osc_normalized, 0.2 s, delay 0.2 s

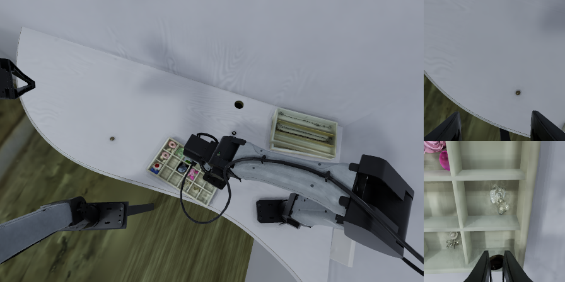R 123 -86 41, -2 -3 -100, 85 -52 0, 12. L 274 352 308, 45 0 -89, -1 -100 0, 54. Camera 43 -16 668, 29 -8 -95, -2 -100 7

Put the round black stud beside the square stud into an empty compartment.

[0.001, -0.005, -0.002, 0.000, 0.000, 0.000, 0.81, 0.000, 0.000, 0.000, 0.000, 0.000, 0.000, -0.10]
